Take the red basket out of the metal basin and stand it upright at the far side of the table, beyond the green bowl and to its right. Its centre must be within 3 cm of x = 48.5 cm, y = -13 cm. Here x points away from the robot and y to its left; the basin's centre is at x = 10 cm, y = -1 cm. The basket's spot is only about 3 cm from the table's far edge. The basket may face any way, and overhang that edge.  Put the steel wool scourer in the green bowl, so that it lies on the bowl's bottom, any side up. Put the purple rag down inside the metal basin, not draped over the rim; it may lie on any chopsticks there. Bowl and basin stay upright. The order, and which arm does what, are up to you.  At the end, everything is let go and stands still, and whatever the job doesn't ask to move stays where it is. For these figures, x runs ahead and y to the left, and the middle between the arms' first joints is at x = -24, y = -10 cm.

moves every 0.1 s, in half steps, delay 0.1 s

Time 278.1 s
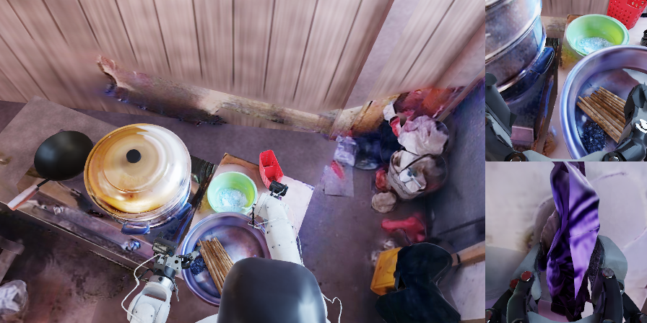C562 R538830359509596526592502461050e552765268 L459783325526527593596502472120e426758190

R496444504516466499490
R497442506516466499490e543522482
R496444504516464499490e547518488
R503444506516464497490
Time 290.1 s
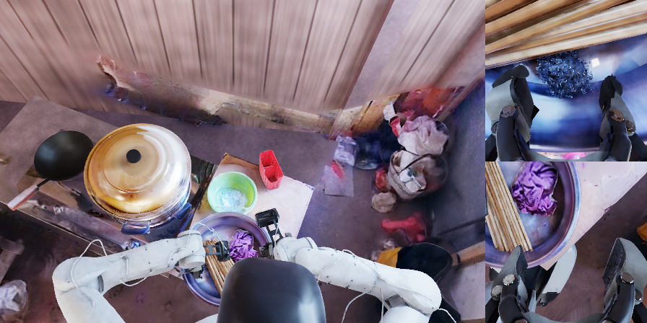C562 R534779317487593536595500532089e616733273 L468826310500600500520500402070e400737281

L502512498
L500506498500500500460
L500502498500500500460e503492508
L500502498500500500460e503492508
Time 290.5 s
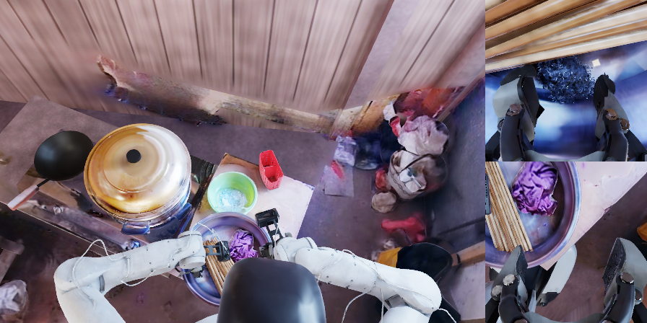C562 R534779317487593536595500532089e616733273 L469828309500600499520499402038e401737281

L500500502500500500461
L500500502500500500473
L500500502500500500477
L500500500500500500477
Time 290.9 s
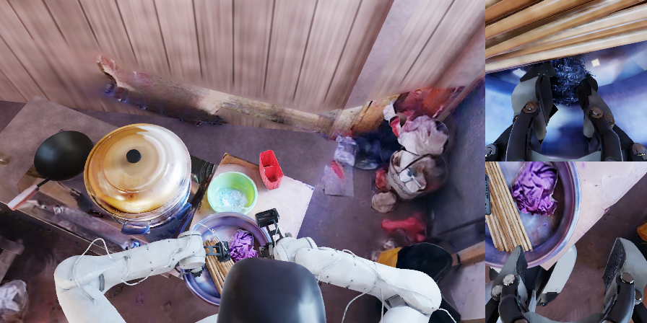C562 R534779317487593536595500532089e616733273 L469828309500600499520499402024e401736282

L502500500500500500477
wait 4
L502454502
L506410501
L518390522506496497490
L523394534506492495490
L516436527504496496490
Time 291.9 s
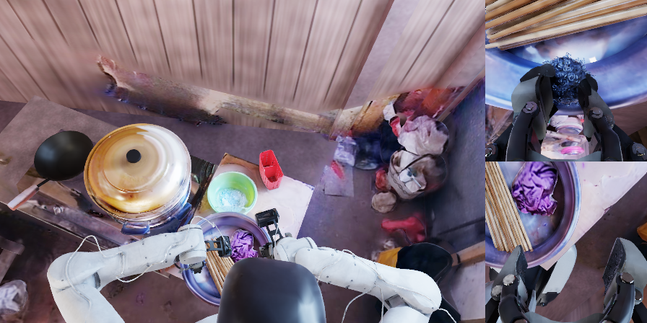C562 R534779317487593536595500532089e616733273 L471809311500600499523499403024e399731283

L505478514e501480508
Le499486506
hold
hold
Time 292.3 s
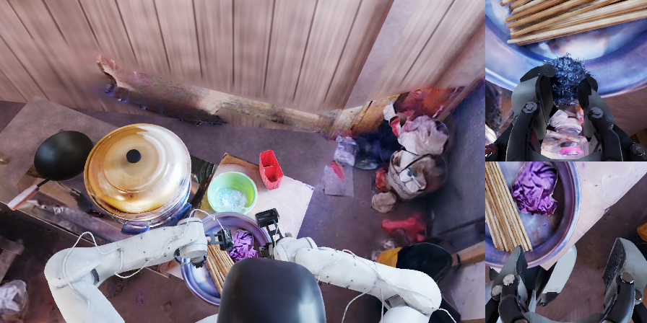C562 R534779317487593536595500532089e616733273 L472806313501600500523500403023e400728285

hold
L512490525504492498490
L525480552506486495490
L530474566505484493490
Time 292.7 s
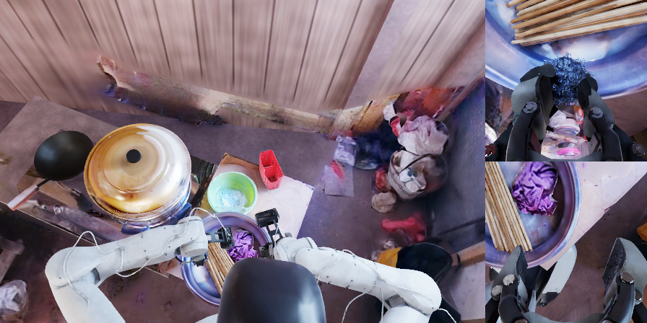C562 R534779317487593536595500532089e616733273 L473805316502600501527501404023e401727286

L528484568505482493490e527480530
L527494572505480493490e529478532
L525498574506482495490
L514500545504490498490
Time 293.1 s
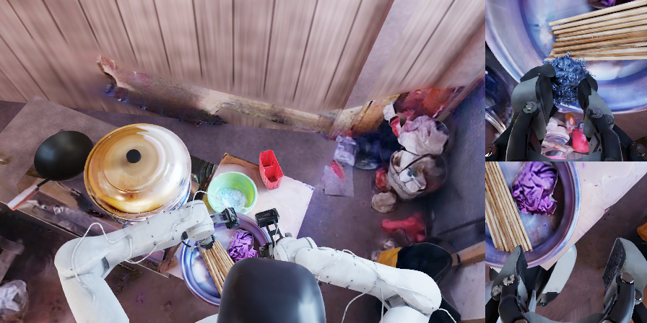C562 R534779317487593536595500532089e616733273 L479802330507600505539502408023e406725291

L518502543504488496490
L525502558505482493490
L530500568505482493490e536492525
L518500541504490496490e524484520
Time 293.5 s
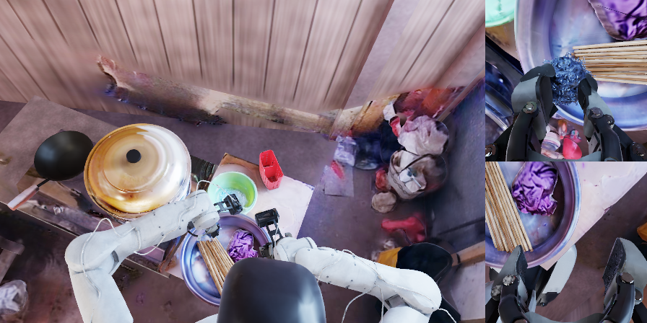C562 R534779317487593536595500532089e616733273 L485803342510599509550503414023e412726295

L514498545504488498490
L521502558504484496490
L528500570505482493490
L516500543504488496490
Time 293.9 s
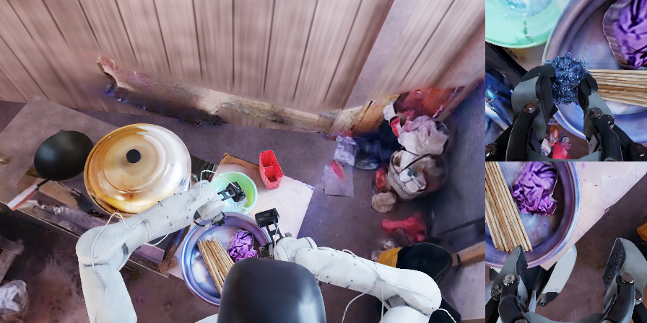C562 R534779317487593536595500532089e616733273 L488803351512598513557504418023e417725298

L518502543504488496490
L525504558505482493490
L530506568505480493490
L516506539502488496490
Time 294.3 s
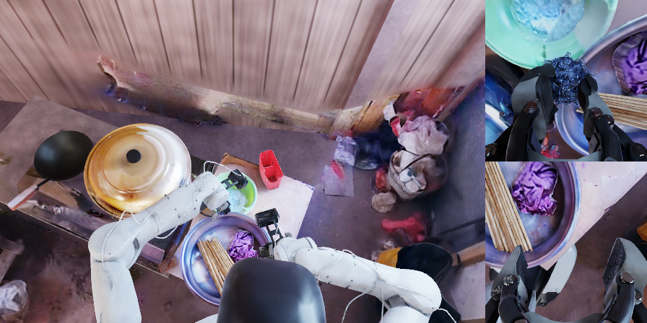C562 R534779317487593536595500532089e616733273 L492803362514597518566504425023e424726301

L515518535504486496490
L520534548505478493490
L525538550503478492490
L516550541503478492490
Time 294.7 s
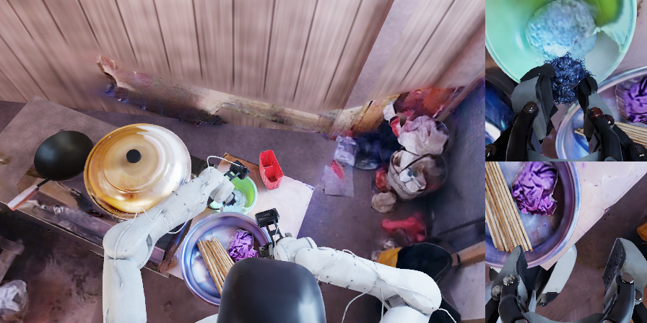C562 R534779317487593536595500532089e616733273 L496807371515596523575504434023e432729302

L513562531505478493490
L510568521503480494490
L507544511502488496490
L501536506502490498490
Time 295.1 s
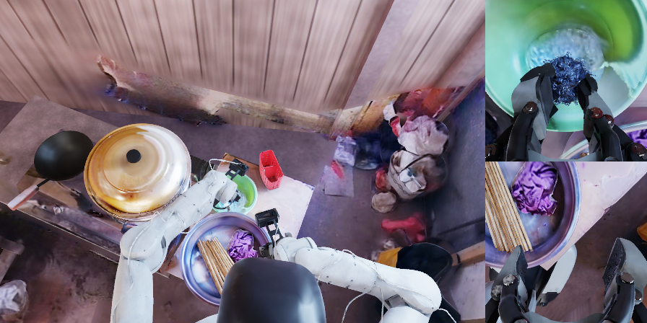C562 R534779317487593536595500532089e616733273 L499818378517594529584502445023e441735302

L503536506502490496490
L502538500500490498490
L502530502500492498490
L504524502502494498490
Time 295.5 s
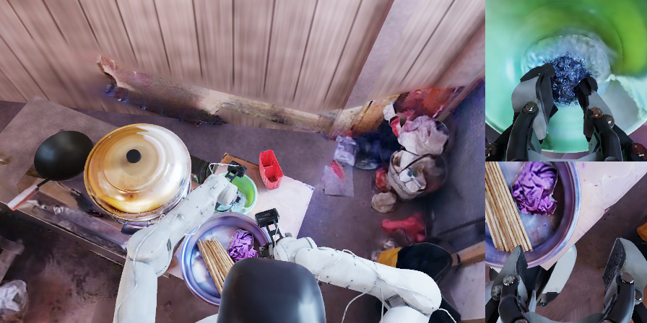C562 R534779317487593536595500532089e616733273 L499824379516594531587501451023e444738301

L502520500
L502518498500496498490
L502518500
L502518500500496498490
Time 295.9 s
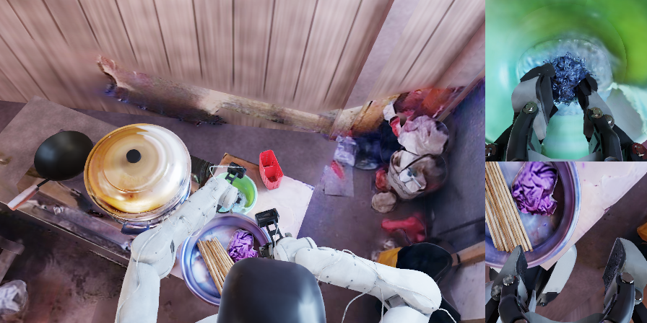C562 R534779317487593536595500532089e616733273 L500828380517593533589501454023e446740300

L502518500
L502512500
L502506498
hold
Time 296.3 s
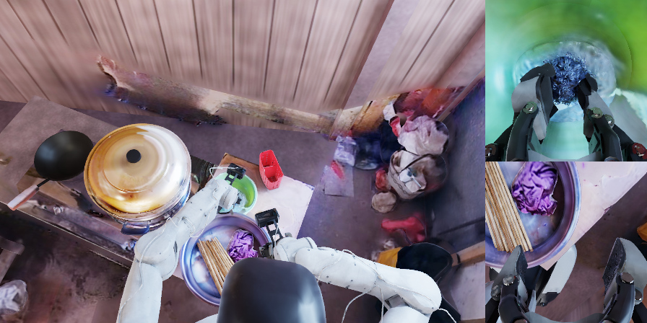C562 R534779317487593536595500532089e616733273 L500830380517593533589500455023e448741299

hold
hold
L500502498500500500530
L500502498500500500530
L500500500500498500524
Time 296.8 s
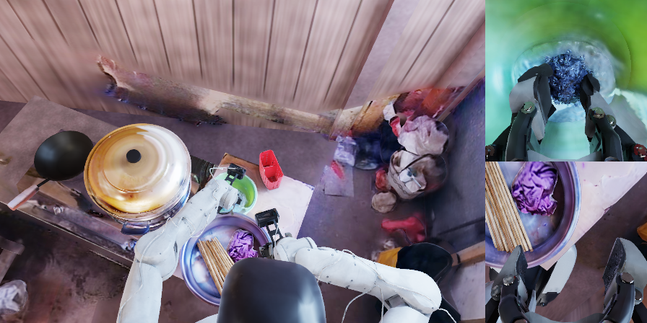C562 R534779317487593536595500532089e616733273 L500830380517593533589500455037e448741299

L498500500500498500507
hold
hold
hold
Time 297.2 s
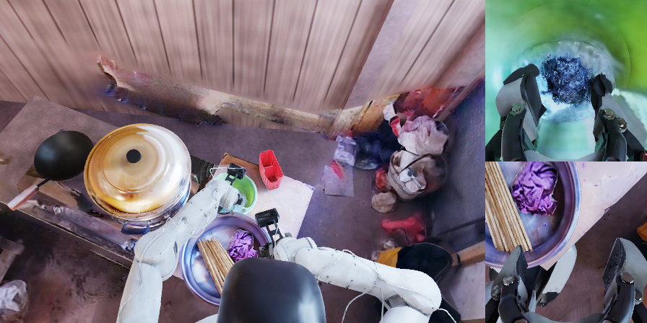C562 R534779317487593536595500532089e616733273 L500830380517593533590500456052e446740299

hold
L492456483
L485410467
L485384467
L489384465
L489408471
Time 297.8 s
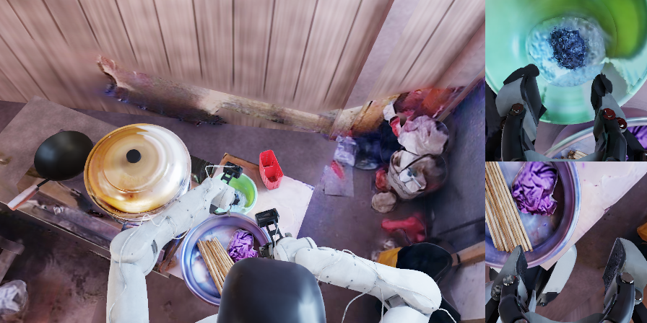C562 R534779317487593536595500532089e616733273 L496814373516593533590500457052e433736300

L494432480e461486493
L497466490e483498493
L502490498
hold
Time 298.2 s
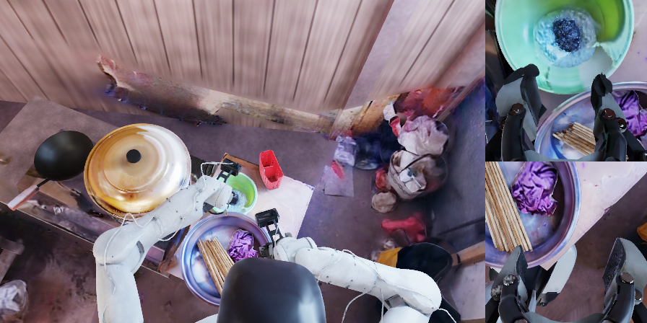C562 R534779317487593536595500532089e616733273 L495802370517593534590500456052e425732299

hold
hold
hold
hold
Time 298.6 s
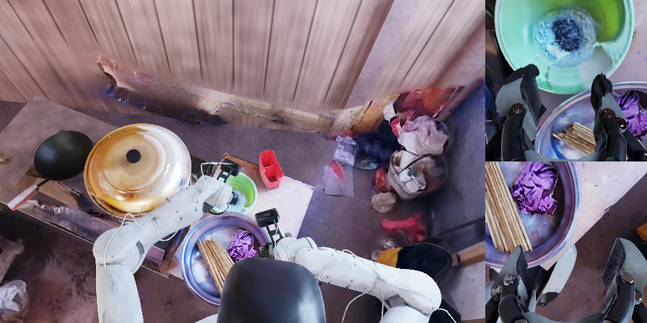C562 R534779317487593536595500532089e616733273 L495802370517593533590500456052e425732299

hold
hold
hold
hold
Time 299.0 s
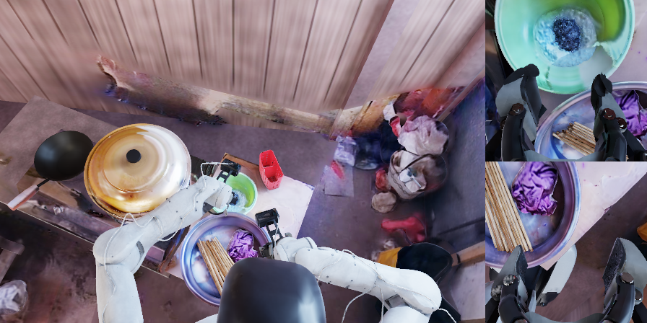C562 R534779317487593536595500532089e616733273 L495802370517593533590500456052e425732299

hold
hold
hold
hold
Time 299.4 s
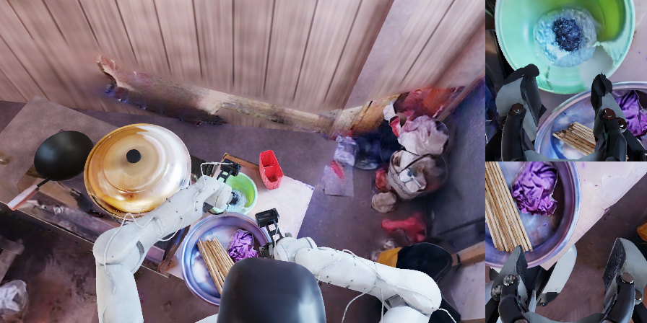C562 R534779317487593536595500532089e616733273 L495803370516593533590500456052e425732299

done
